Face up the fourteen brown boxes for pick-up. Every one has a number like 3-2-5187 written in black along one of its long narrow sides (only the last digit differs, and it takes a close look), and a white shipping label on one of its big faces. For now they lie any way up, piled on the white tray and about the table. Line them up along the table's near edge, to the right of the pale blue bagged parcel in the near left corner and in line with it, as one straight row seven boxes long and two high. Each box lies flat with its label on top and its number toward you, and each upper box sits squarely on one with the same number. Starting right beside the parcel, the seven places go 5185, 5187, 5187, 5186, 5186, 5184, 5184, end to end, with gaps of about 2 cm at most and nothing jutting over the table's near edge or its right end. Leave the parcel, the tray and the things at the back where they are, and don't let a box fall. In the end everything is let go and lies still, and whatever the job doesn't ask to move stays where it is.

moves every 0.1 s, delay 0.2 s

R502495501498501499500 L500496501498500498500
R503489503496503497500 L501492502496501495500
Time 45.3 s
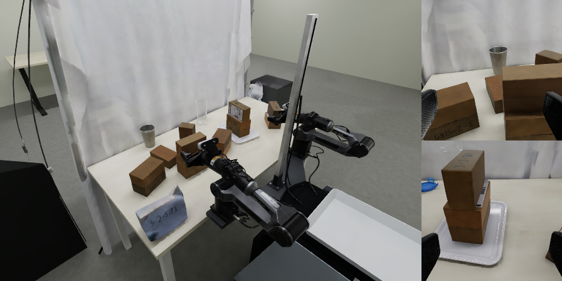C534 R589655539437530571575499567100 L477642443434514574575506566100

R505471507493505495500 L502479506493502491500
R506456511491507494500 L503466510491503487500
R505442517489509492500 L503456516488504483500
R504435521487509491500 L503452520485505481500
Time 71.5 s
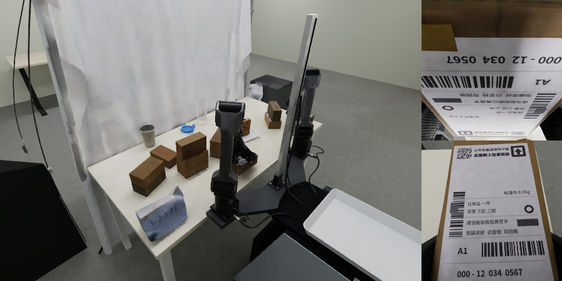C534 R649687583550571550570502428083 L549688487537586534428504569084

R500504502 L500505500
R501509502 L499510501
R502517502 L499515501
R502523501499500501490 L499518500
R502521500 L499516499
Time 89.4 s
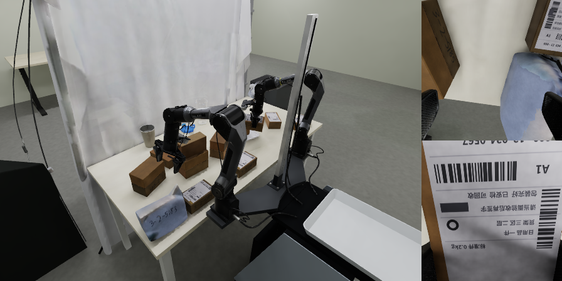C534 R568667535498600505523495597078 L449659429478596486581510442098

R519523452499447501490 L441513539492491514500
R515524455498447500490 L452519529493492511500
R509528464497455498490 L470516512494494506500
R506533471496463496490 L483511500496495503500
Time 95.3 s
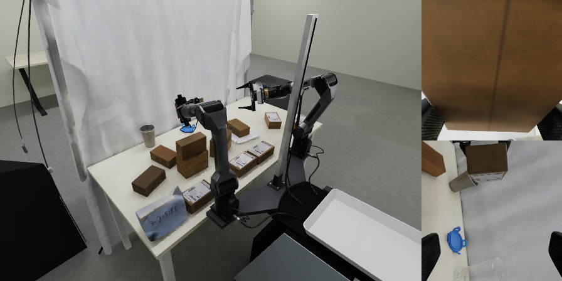C534 R535627540402518497483411542099 L462639535488537592528590467078

R491496500 L588483521505536486490
R494496502 L589484516503537486490
R497496504 L580486509501535488490
R498496504 L570488503500531490490
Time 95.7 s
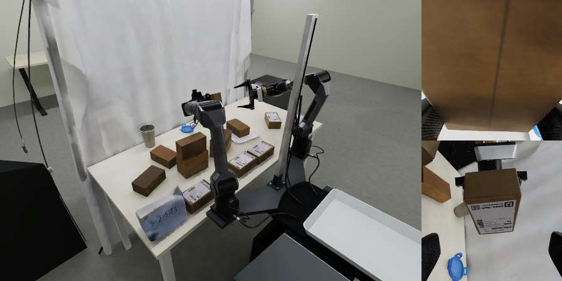C534 R532625537403514482480412543099 L491635546529529591527589463078

R500497502 L546490500500521493490
R501497500501500501500 L527490500500513495490
R501498500 L512492501500506496490
R501498500 L506493501500502497490
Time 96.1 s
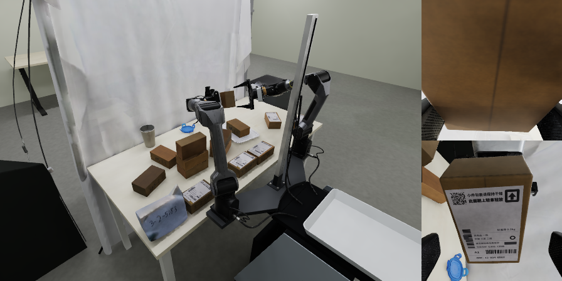C534 R532625537402514482480412543099 L513633548558525577521587456078

R501498500 L504494501
R501498500 L503495501
R501498500 L503495501
R500498499 L503495501
L503495501
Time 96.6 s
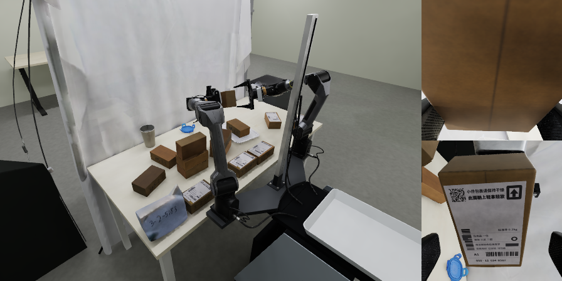C534 R532625537402513482480412543099 L515632548561525575520587455078

L503496500
L502497500
L501498500
hold
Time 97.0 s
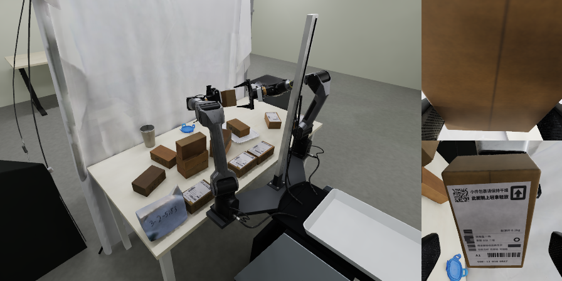C534 R532625537403513482480412542099 L515631548561524575521587455078

hold
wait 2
R495500501501500501500
R489501502502500502500
R478502501
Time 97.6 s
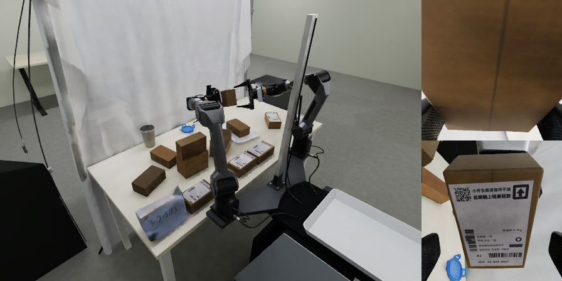C534 R532624537402513482480412542099 L516631548561524575522587455078

R469505501
R468507501
R471507501
R479507502
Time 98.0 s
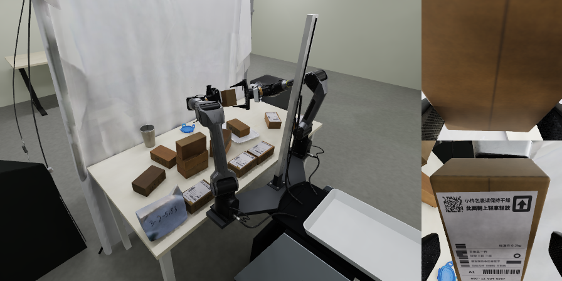C534 R525624535403511481482410539099 L516631548561524575522587455078

R485506502
R491505503499502498471
R495505504499502498471
R497504504499502499484
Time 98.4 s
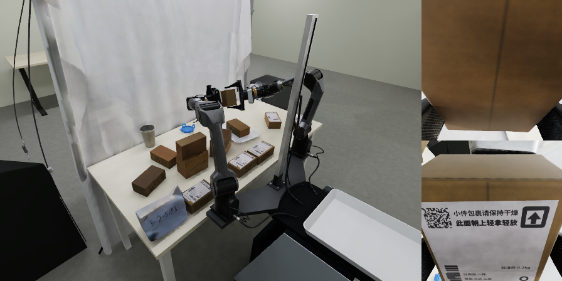C534 R519625534402511481482410540093 L516631548561523576522587455078

R498504504499502499487 L502502499
R498504504499501499487 L501501499500501500521
R498504504499501499487 L501501499500501500521
R498503504 L501501500500500500514
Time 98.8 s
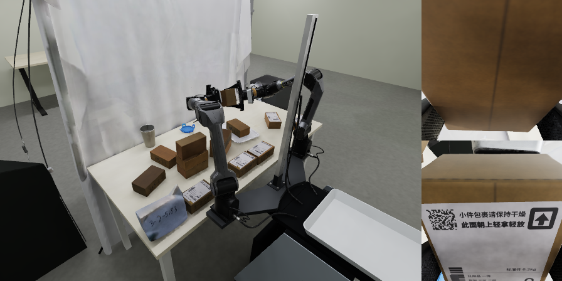C534 R518625534402512481482410540083 L515630548561523576522587456082

R499499502 L499502501
R500497501 L495499495
R500497500 L491496490501500502500
R500498499 L481494478
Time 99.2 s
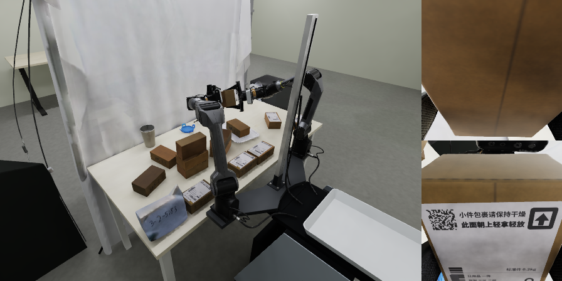C534 R518627535402513482481411541083 L516630548562522575522587456098

L472493467500500503500
L448496466500490503500
L429498469501481503500
R504502503500500499490 L416506480501472504500
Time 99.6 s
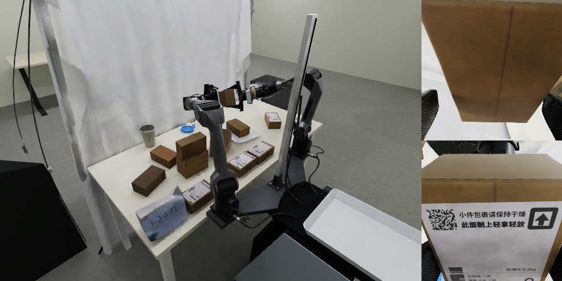C534 R518626536402513482481410540083 L511626541561522576522587457098

R508504507 L410513490500466505500
R520507521499506497490 L408521496498462507500
R530510533497512495490 L408525496496460507500
R540511550492523494490 L409531491493460508500
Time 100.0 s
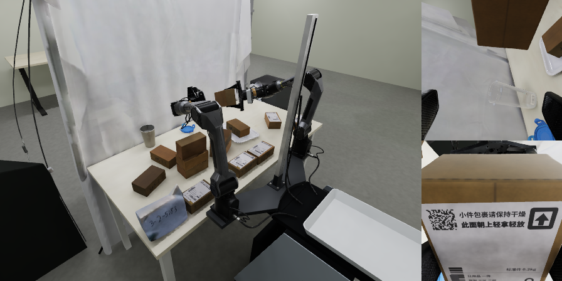C534 R519626538402512484482410541083 L484627535536523590530589465098

R546508562489531495490 L410534487491461508500
R552509568486538495490 L412537479487461508500
R556509569483541497490 L413541473484461507500
R561510564481543499490 L417543463481461506500
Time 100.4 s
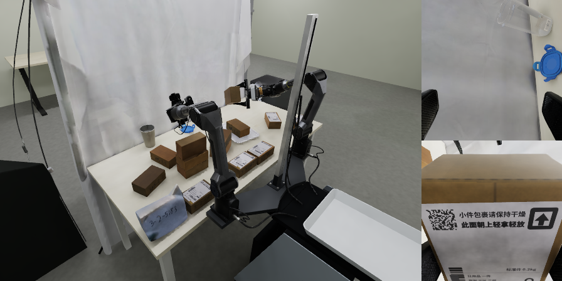C534 R532629555402517508489415552083 L453636532493530595535590474098

R564511559480543501490 L420542456479462505500
R569513552479544503490 L429542446475463503500
R573515546478544505490 L438541440473463501500
R577519537477544506490 L455544432468466496500
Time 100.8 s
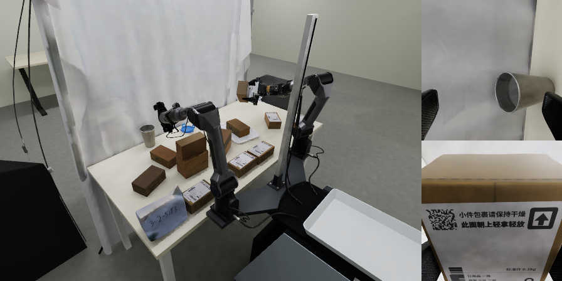C534 R552633576416525548517427566083 L425648519453546576541587473098

R578523530476544508490 L469547427464468491500
R579527520475543509490 L490548425462472485500
R579530513475543510490 L504546424460475482500
R578532503474543511490 L524542427459481476500
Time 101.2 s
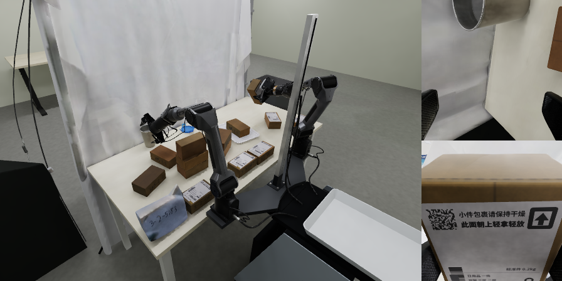C534 R576639588446536576555447564083 L411662495434567534557574464098

R576534496474543512490 L538538431460485472500
R571535487473544514490 L544532444466491471500
R567535480473544515490 L544526455471495472500
R559537472471545516490 L526520469481498481500
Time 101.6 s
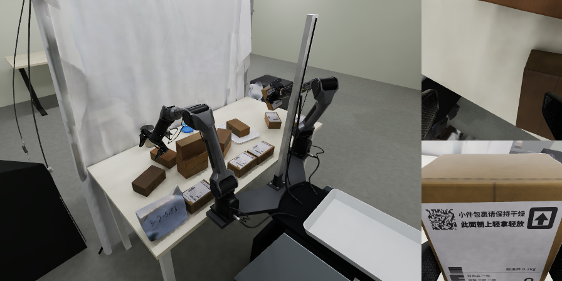C534 R600649590480556581587472541083 L420675469452587487581538455098

R553538466469545517490 L511515479488499490500
R540538459467543519490 L501509487493499496500
R530538454465542520490 L498505491495500498500
R516535452463540522490 L498502492496500499500
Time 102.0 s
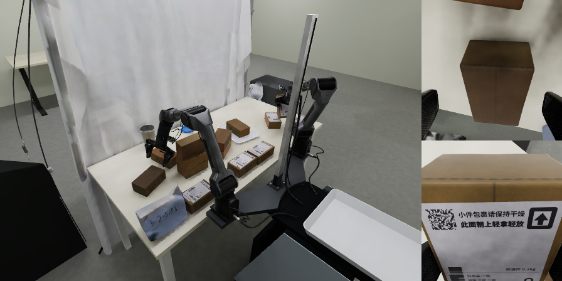C534 R618660581505579562600496496083 L430681460470591470587513453098

R507531452462539524490 L498501492496500499500
R498530455460536525490 L498501492496500499500
R491531458458533527490 L498501492496500499500
R492536466464522521490 L498501494
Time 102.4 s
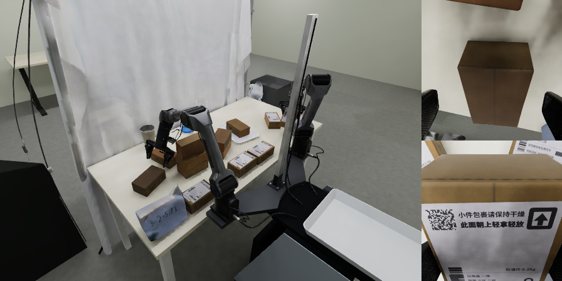C534 R623670567502597523586510450083 L430681460471590469587512453098

R495540472470512516490 L498500496
R500532482482504509490 L497498499499500501500
R503522490491499503490 L497497501500501503500
R503510494496498501490 L498497501
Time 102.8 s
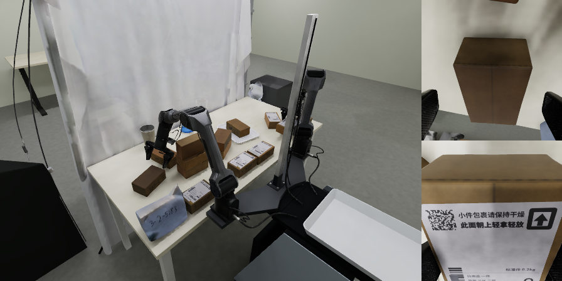C534 R620681559481598489567504426083 L430682459471590467588511453098

R502505494 L499498501
R501502492497498500490
R501502492497499500490 L501499502
R501502492497499500490 L501500502
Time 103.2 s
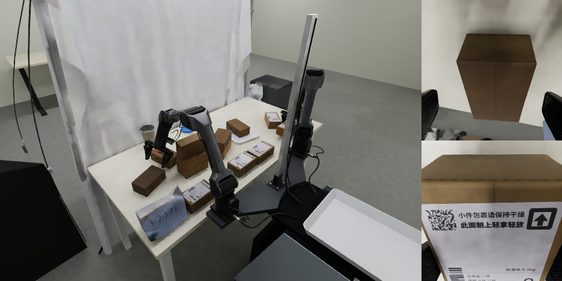C534 R621685559480597486567503426083 L429681458470589467587511452098

R501502492497499500490
R501501492497499500490
R500501493497499500490
R500501494
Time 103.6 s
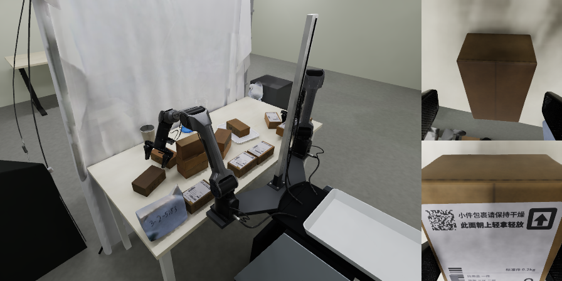C534 R621685559480597486567503426083 L429681458470589467587512452098

R500501495
R500500497
hold
hold
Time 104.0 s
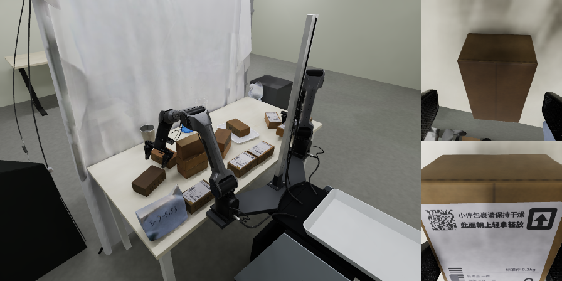C534 R621685557479597484567502426083 L429681458469589467587513452098

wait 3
R503503503502499499490 L498506497499499499500
R505506505503498498490 L495512493498498499500
R509512509503498498490 L491524488496497498500
R512517512503499498490 L488535483494495497500
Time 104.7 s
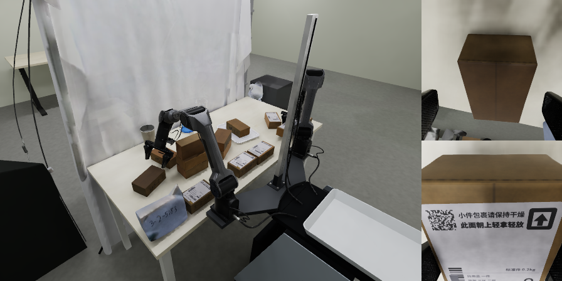C534 R621685557480597484568502427083 L429681459469589467587512452098

R512518514503500499490 L488537480493495497500
R511515515504500499490 L489534482493495497500
R509510514504500499490 L491524487495497498500
R507507512504500499490 L492516492497498499500
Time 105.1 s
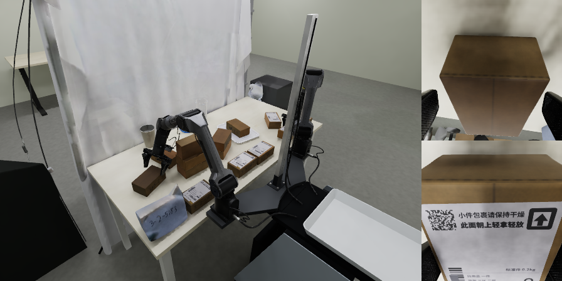C534 R624691558481597483569501428083 L427691453473588460589507455098

R504503510503500499518 L494508496499498500470
R503501509503501499518 L495503499500499500470
R503501508503501499512 L495502499500499500483
R503501507 L495502499500499500490
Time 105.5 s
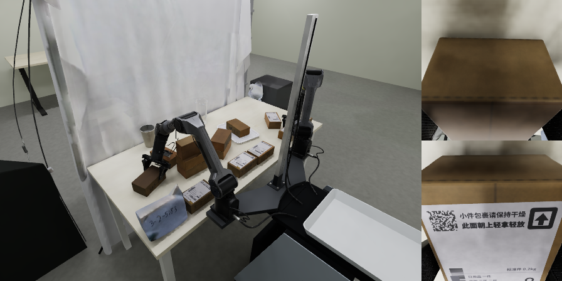C534 R625693560481597484570502428093 L426696451475587457590504456082

R503494506 L496494499500499500491
R504487505 L497486498500499500491
R506473505 L501471498503500500490
R508461506501501499500 L505457498505501499490
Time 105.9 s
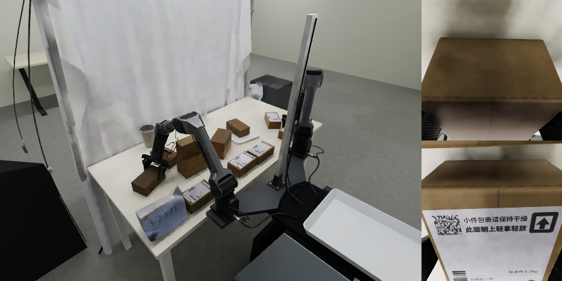C534 R626692561482597485569502428099 L426695451475587457590504456078

R510456514504501497500 L504439510515502500490
R512456520507502496500 L502429521523502500490
R505457534510496494500 L505428535530504498490
R497457545511490493500 L508429546535505498490
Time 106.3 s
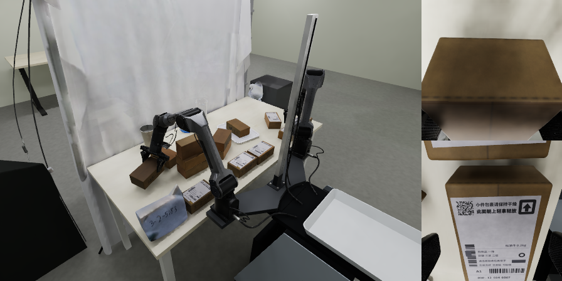C534 R628682564483598487570503428099 L425682454473591467589511456078

R475471551510474493500 L516433554536508496490
R456486553507462494500 L521437560537510496490
R445503549503454494500 L527441565536512495490
R442510546502450494500 L531442567535512494490
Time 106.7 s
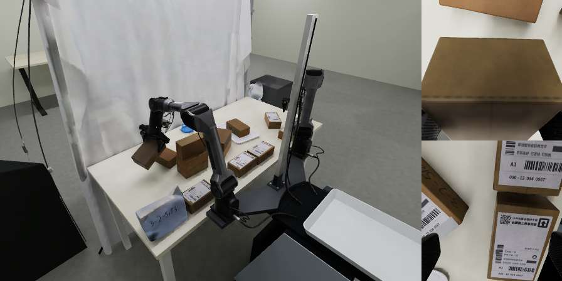C534 R626670579491600497581506442099 L428662470476597503588523458078

R456514544504458495500 L538445568534513492490
R469516543506467496500 L543446569533514491490
R485517528505481498500 L547455570532515489490
R494516515504491499500 L549462571531515486490
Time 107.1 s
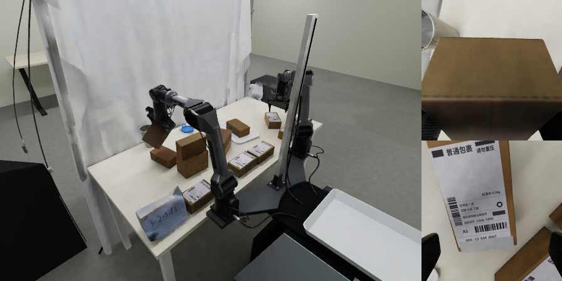C534 R609675592498600496599502490099 L439647493487591540585531458078

R498509506503497500500 L551472570529514483490
R498504503 L552479570527513480490
R498502502 L552494568523511478490
R498501502 L551506565520509476490
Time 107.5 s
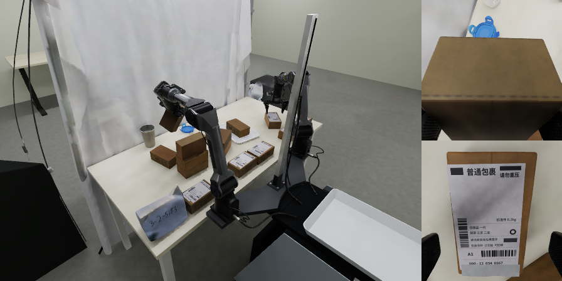C534 R607679596499600499600501501099 L456638517509574566584530455078

R498500502 L546527556514506475490
R498500502 L541543549508505476490
R499500501 L533557536502503479490
L528566527498501482490
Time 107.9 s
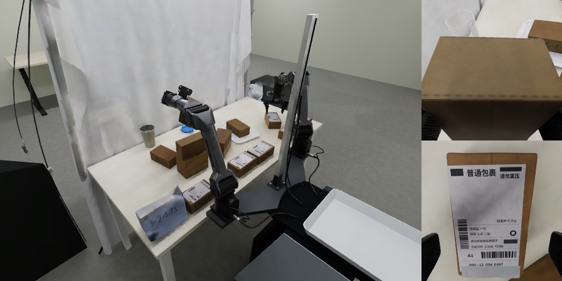C534 R607680597499600499600501501099 L474644538534556576586515451078

L519559516498500487490
L513549510498500491490
R499498500500501501500 L506527506501500496490
R499497499499502501500 L501509504502500498490
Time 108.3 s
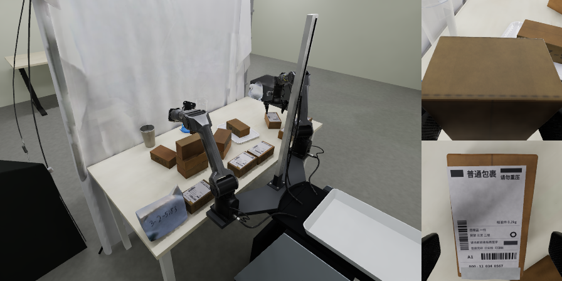C534 R607680597499600500600501501099 L484668545544553573586497450078

R499497499 L500497503503500499490
R499498499 L501493503503500499490
R498498501 L501492503503500499490
R498498501 L501492503503500498490
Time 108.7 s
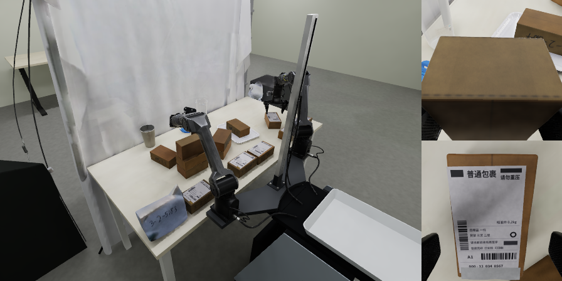C534 R607680597499600500600501501099 L485675545545553572586495450078

R498498500 L501492503503500498490
L501492503503500498490
L501494502
L501495501
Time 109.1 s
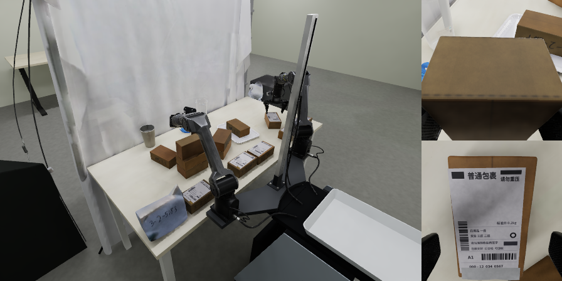C534 R607680597499600500600501501099 L485674546545552573586495450078

L501497500
L502498500
L501498500
hold
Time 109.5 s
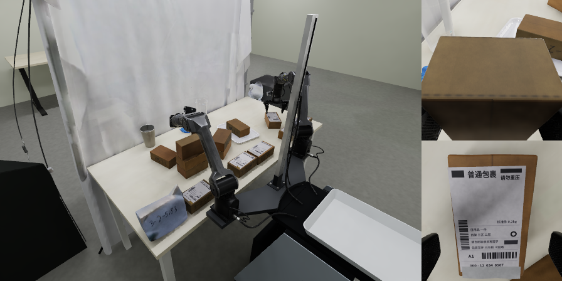C534 R607680597499600499600501500099 L485673546546550573586495450078

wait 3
R500506501 L499505501
R500512502501501501500 L499510501
R499523502 L498517500
R498534501 L497522499500499501490
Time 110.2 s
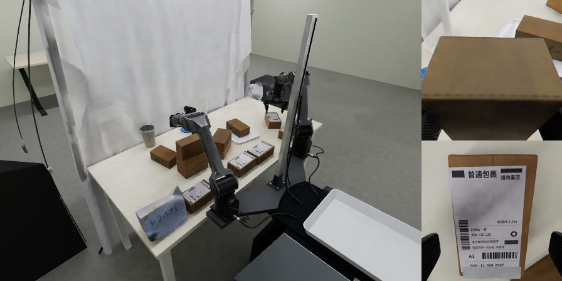C534 R607680597499600499600501500099 L485673546546550573586495449078

R499536500500502501500 L497520499
R499533500 L497517499
R499524500 L496512499498498500522
R500517500 L497509498498498500522
